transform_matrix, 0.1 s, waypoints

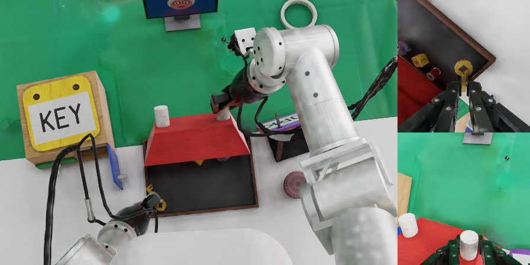R 500 -92 137, 6 29 -96, 19 -94 -27, 31. L 326 86 65, 43 -23 -87, -47 77 -44, 8. Camera 139 1 1314, 25 -3 -97, -11 -99 0
right matrix: 0.979 0.192 0.063 0.500 0.166 -0.944 0.287 -0.092 0.115 -0.270 -0.956 0.137; gripper: 0.031
left matrix: -0.772 -0.467 0.432 0.326 -0.595 0.769 -0.232 0.086 -0.224 -0.436 -0.871 0.065; gripper: 0.008

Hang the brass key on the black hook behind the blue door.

right matrix: 0.982 0.181 0.055 0.499 0.158 -0.945 0.286 -0.092 0.103 -0.273 -0.957 0.136; gripper: 0.000
left matrix: -0.538 -0.671 0.510 0.310 -0.840 0.475 -0.261 0.118 -0.067 -0.569 -0.819 0.065; gripper: 0.000
